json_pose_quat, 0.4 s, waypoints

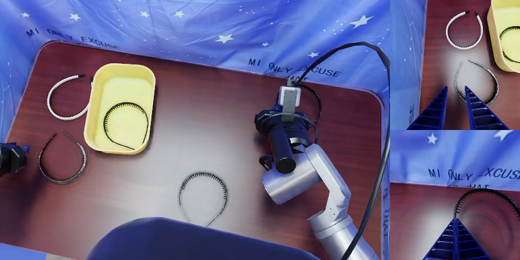R 515 -145 65, 79 11 -60, 15 -99 1, 4. L 269 430 119, 56 4 -83, 6 -100 0, 32. Camera 141 -9 878, 31 7 -95, 21 -98 0
{"right": {"position": [0.515, -0.145, 0.065], "rotation": [0.030, -0.893, -0.067, -0.444], "gripper": 0.004}, "left": {"position": [0.269, 0.430, 0.119], "rotation": [0.010, -0.955, -0.029, -0.295], "gripper": 0.032}}

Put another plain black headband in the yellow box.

{"right": {"position": [0.508, -0.128, 0.078], "rotation": [0.034, -0.893, -0.067, -0.444], "gripper": 0.000}, "left": {"rotation": [0.010, -0.955, -0.029, -0.294]}}
